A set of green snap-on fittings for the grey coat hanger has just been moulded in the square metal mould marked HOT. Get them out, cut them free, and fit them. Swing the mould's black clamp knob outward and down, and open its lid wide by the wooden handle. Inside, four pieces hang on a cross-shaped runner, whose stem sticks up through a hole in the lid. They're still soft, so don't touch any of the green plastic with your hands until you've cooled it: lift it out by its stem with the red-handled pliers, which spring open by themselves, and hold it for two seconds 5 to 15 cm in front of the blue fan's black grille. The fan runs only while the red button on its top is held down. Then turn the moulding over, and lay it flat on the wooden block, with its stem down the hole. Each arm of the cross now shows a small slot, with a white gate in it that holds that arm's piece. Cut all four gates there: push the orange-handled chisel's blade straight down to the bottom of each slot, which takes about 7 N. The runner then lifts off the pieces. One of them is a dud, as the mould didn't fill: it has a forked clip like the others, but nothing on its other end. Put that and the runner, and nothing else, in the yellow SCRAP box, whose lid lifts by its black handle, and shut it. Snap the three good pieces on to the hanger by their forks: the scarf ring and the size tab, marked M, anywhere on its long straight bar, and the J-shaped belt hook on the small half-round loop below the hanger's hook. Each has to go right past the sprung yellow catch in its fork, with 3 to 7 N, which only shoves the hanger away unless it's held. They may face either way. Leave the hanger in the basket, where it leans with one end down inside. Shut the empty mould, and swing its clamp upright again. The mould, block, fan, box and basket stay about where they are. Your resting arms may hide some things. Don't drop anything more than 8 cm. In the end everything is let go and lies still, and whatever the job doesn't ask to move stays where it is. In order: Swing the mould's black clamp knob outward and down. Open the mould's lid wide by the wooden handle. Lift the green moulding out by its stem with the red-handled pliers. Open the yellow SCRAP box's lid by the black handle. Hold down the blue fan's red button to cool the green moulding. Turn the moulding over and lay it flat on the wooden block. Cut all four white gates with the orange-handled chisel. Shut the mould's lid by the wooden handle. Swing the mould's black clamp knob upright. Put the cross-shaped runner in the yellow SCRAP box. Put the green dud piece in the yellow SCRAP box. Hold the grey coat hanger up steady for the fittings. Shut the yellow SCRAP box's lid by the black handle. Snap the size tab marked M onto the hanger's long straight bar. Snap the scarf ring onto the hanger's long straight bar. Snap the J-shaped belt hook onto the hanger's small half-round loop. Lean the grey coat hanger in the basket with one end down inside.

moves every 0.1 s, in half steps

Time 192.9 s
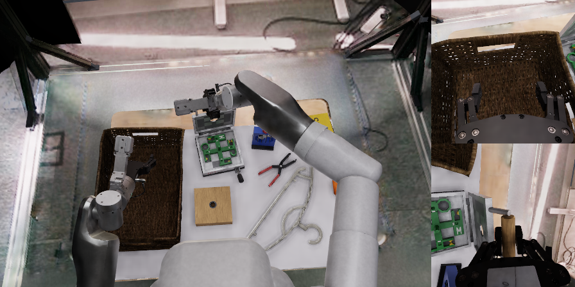C566 R484759398460584536481454587017e569699320 L436766359507561579600500491070e418753235

R496504542508502501490
R496506538508502501490
R497506534506502501490
R499504526504502500490
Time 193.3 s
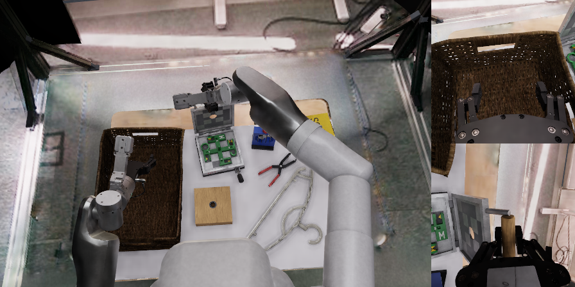C566 R482760405459582540481449584017e564700321 L436766359507561579600500491070e418753235

R500502518
R500502516504502500490
R500504516
R500504516504500500490
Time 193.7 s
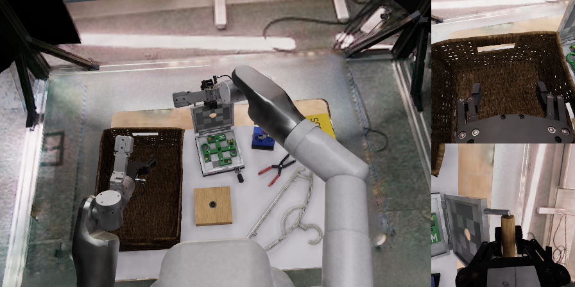C566 R482761408459581542482448583017e562700321 L436766359507561579600500491070e418753235

R500504516
R500504516504502500490
R501502512
R501502506
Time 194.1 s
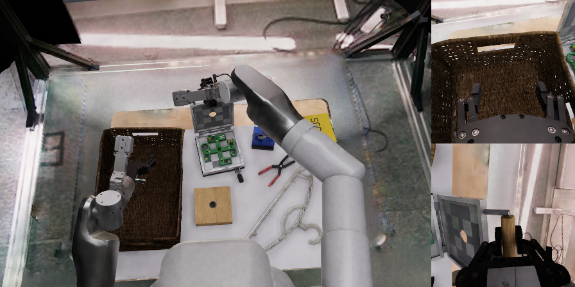C566 R481762410459580544482446582017e561701321 L436766359507561579600500491070e418753235

R502500504
R504500504
R504500502
hold
R504500502
R504500502
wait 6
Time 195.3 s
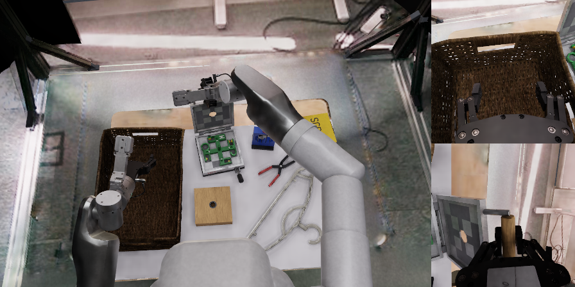C566 R481762411459580544482445582017e560701321 L436766359507561579600500491070e418753235

R502500502500500500516
R502500502500500500516
R500500500500500500512
R494498497
